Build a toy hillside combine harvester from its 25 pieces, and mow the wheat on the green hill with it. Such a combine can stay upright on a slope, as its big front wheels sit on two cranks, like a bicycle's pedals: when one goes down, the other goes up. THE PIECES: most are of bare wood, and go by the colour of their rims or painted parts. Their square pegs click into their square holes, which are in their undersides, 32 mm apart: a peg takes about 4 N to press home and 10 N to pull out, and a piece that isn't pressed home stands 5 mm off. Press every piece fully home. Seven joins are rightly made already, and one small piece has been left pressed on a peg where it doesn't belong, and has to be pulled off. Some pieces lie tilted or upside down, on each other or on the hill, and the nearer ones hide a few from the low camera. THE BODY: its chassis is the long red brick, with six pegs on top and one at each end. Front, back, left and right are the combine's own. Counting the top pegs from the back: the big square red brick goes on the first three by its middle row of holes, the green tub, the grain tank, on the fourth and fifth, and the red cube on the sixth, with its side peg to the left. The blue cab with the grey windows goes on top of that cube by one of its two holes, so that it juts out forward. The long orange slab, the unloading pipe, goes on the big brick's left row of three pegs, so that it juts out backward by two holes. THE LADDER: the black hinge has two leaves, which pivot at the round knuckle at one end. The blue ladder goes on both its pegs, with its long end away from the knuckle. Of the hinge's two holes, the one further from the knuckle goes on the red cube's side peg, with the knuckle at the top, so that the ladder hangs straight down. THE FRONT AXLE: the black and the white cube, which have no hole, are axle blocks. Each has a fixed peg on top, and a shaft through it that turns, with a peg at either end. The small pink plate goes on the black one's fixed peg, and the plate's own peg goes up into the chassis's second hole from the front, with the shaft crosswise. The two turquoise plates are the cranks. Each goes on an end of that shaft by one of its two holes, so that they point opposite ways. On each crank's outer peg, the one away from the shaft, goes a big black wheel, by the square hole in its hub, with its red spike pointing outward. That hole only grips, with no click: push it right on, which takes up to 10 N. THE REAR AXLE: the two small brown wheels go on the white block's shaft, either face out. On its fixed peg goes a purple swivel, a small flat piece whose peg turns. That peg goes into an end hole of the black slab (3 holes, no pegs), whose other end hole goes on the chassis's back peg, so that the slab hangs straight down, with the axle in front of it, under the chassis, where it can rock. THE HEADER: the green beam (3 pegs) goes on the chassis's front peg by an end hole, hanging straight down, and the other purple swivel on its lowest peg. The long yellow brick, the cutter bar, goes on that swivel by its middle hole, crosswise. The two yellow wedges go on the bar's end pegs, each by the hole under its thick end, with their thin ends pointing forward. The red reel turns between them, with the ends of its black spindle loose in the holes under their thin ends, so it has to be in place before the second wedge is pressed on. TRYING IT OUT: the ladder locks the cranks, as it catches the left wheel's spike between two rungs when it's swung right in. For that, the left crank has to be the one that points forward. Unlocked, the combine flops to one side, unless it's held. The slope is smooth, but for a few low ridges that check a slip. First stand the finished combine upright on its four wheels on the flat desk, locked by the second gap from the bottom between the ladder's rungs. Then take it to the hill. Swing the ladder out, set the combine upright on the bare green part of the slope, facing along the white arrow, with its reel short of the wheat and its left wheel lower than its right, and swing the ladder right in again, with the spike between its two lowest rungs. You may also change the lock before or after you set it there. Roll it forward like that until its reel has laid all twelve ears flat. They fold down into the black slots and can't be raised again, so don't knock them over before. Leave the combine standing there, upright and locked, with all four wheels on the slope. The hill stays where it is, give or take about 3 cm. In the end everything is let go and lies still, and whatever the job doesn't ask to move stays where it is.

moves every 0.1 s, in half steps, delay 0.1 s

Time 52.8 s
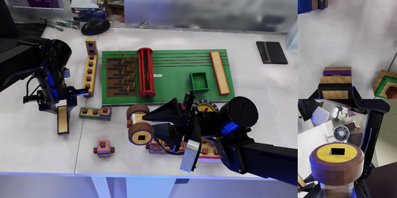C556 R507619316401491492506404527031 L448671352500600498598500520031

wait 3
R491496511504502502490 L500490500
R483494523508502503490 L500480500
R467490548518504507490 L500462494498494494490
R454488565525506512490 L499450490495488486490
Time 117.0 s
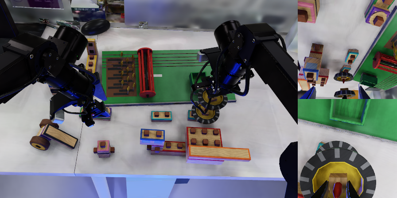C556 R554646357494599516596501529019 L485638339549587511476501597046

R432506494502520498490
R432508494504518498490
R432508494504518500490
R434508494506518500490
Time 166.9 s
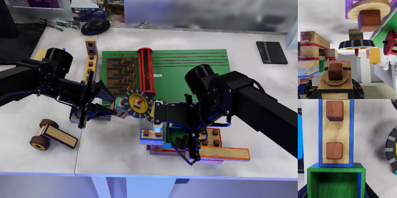C556 R527654326461592500503502600052 L490650347587550499504496600031

R502510498
R500508498
R500506498
R500510498
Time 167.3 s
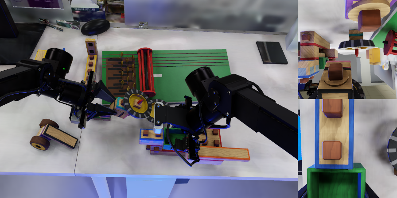C556 R527656326459591499503502600052 L490650347587550499504496600031

R502510498
R502510498
R502508498
R502504498
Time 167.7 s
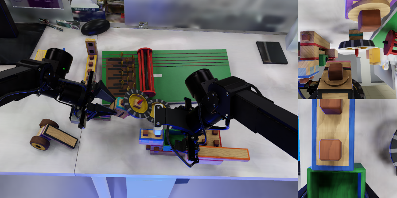C556 R527658326459591499503502600052 L490650347587550499504496600031

hold
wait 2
R502510498
R502520496498498498490
R505530490494498496490
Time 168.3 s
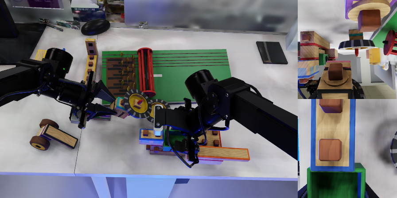C556 R527658326459591499503502600052 L490650347587550499504496600031

R509538485492498493490
R509540485491498491490
R511532485491500491490
R511530485493500490490
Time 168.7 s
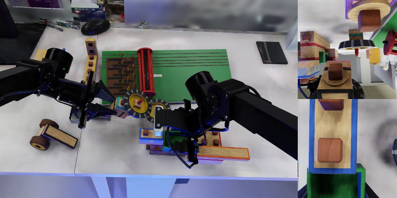C556 R526660326458591498502503600052 L490650347587550499504496600031

R511530485493500490490
R511530485491500491490
R506512494498500494490
R502494502504500496490
R502496500
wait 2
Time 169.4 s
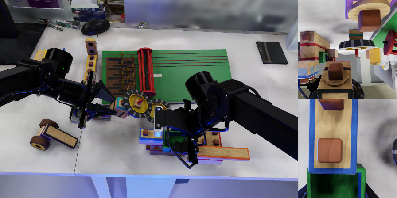C556 R526660326458591499502503600052 L490650347587550499504496600031

hold
hold
hold
hold
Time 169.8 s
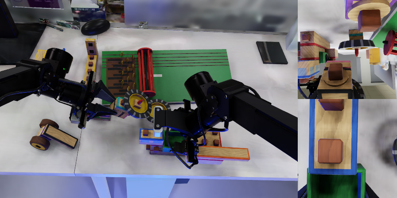C556 R526660326459591499502502600052 L490650347587550499504496600031

hold
hold
hold
R502488500 L500498502510504497490
R502478500 L502496504520508497490
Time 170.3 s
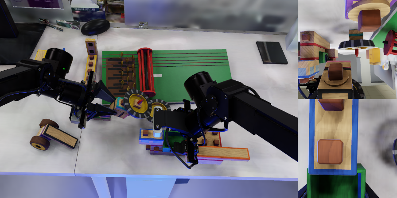C556 R527660326460591499502502600052 L490650347587550499504496600031

R504456504498510506490 L502490508540514493490
R501438510501518516490 L505482512558520490490
R503426514500536530490 L507476512569524488490
R503428514499548540490 L507472512575526485490
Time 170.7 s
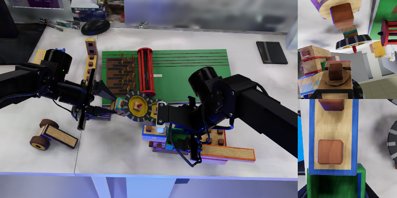C556 R528653326458591501509503600052 L491649347588547503512472595031

R507430512495554550490 L505470510577526487490
R507428514495556554490 L504470508579526489490
R509422509494554561490 L504468506582526491490
R510418505494552563490 L502468506582526491490
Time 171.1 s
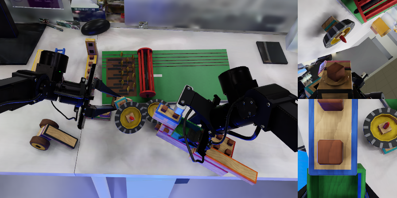C556 R533643327440579516542513590052 L492646348592539508522433571031

R512414495492548567490 L500466504582524491490
R513412489492542569490 L500466500582522491490
R506416506490534571490 L502466498584520493490
R499420522493528573490 L502466498584520493490
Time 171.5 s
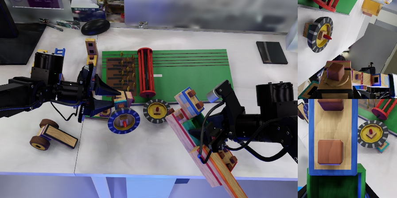C556 R538633324425557535561537570052 L492642347595530511526408529031

R486434561491520573490 L502468500586520495490
R475440588489514573490 L504470504586518495490
R468454598487504573490 L509474509586516495490
R468462590485496575490 L513476515586516497490
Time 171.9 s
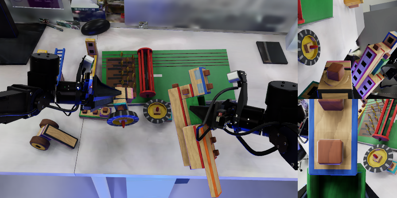C556 R537628337415529544551568553052 L492638347597521513523405479031

R472474562482486571490 L517482517584514497490
R476482540482480565490 L519486515584514497490
R483484513489478549490 L519482513586512495490
R492484501494482534490 L517482509586512495490
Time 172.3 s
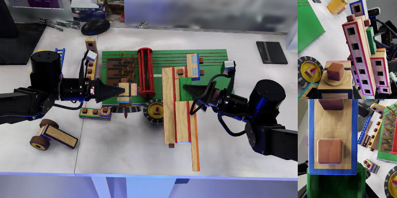C556 R533631349408500539516591539052 L495636349598512512518426435031

R498474494503490518490 L514484507586510497490
R500474496508496507490 L514484505586508497490
R502478502510500503490 L514484503586506495490
R504480502510500501490 L514484501586506493490
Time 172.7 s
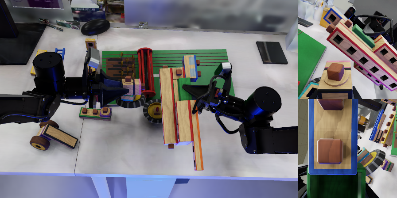C556 R531630349406492532504593535052 L498635350599505509510466406031

R504482502510502501490 L514486497586504493490
R502484502508502501490 L514486495586502493490
R502486502508502501490 L518486495574500493490
R502490504 L522488497560500494490
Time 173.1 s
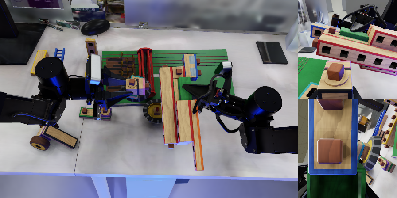C556 R531629349406491532504593538052 L500633349600497505505514401031

R502492504 L522490501538498496490
R502496502 L520490507522496497490
L513492509512496497490
L505494512508494498490
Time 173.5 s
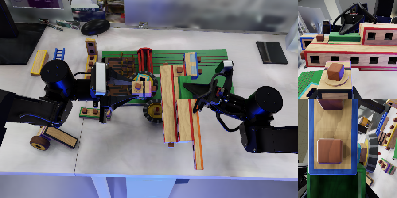C556 R531628349406490532504592539052 L504633348600495501503533406031

L501496512504494498490
L499496512504494498490
L499496512504494498490
L501494510504494498490
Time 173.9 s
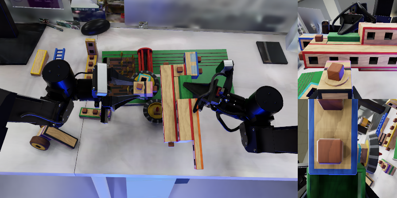C556 R532628349406490532504592539052 L505633348600495501503534406031

L501494508504494498490
L500496506
hold
hold
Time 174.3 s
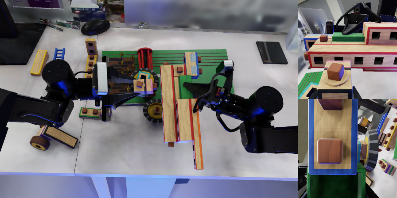C556 R532628349406490532504592539052 L505632349600494503505536407031

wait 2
L504498500
L508498501504498502490
L510498501
L512496501
L510494499
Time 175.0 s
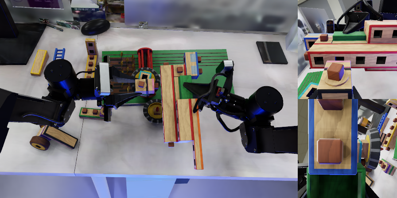C556 R532628349406490532504592539052 L506632350600494505506537407031

L512494499
L510494499
L508496499
L506496498
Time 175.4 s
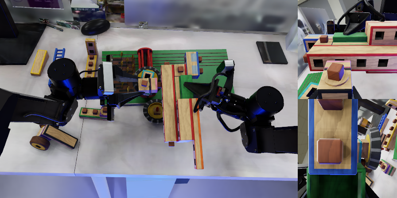C556 R532628349406490533504592540052 L508632350600494505507538408031

L504496496
L504498496
L504498496
L504496496
L504498496
L504498496
L502498496
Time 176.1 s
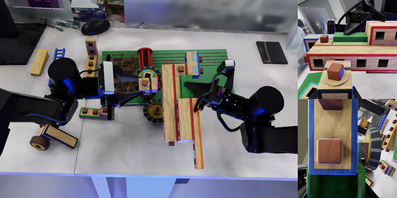C556 R532628349406490533504592540052 L508632350600495505507537408031

L502498496
L502498496
L502498498
hold
L500496496502502502490
L498494492
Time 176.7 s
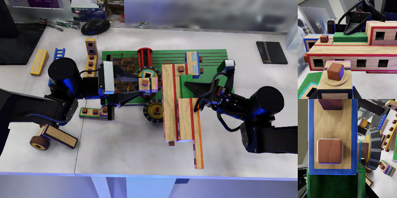C556 R532628349406490533504592540052 L508632350600495506507537407031

L498494492
L498494492
R502502504 L496498496
R504502506 L496496498
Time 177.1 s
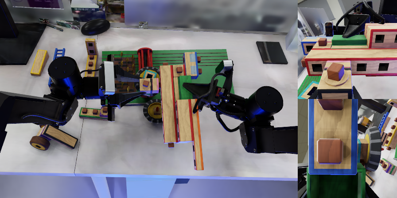C556 R531628348406490531503592540052 L508631349600496504506538408031

R504502506 L496498498
R504502506 L496502498
R504502506 L496500502
R502502504 L496498506
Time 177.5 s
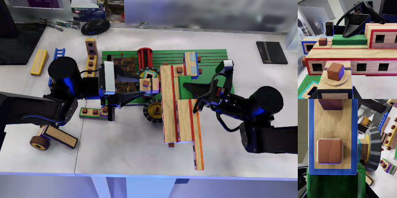C556 R531628348406490531503592540052 L508631349600496505506537407031

R502502504 L498500504
R502502504 L502502502
hold
hold
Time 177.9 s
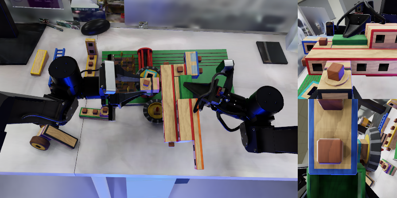C556 R532628349406490532504592540052 L509631349600496505507537407031

hold
hold
hold
L498500498
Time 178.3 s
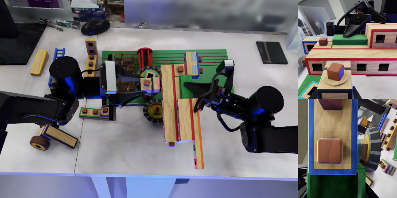C556 R532628349406490532504592540052 L509631350600496505507537407031

L498500496
hold
hold
hold
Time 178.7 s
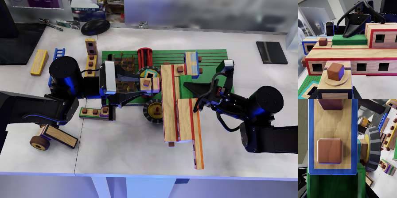C556 R532628349406490532504592540052 L509631350600496505506538408031

R496500498 L510498497
R492500495500498500490 L520498495500502498490
R483500489498494500490 L525498490500504498490
R477502483498490500490 L529498484500506500490
R475502484500490500490 L525498482500508500490
R477502483500490500490 L521498485498506500490
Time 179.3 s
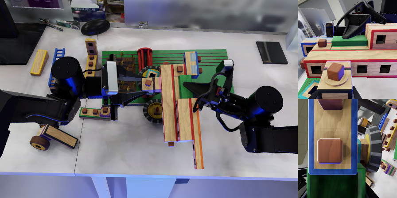C556 R532628349406490533504592539052 L510631350600495505507539408031

R479500483500490500490 L521498483498506500490
R477500483500490500490 L521498483498506500490
R477500483500490500490 L521498483498506500490
R483500487500492500490 L517498487
R489500489500494500490 L511498489
R494500492 L507500492498504500490
R498500496500498500490 L504500494498502500490
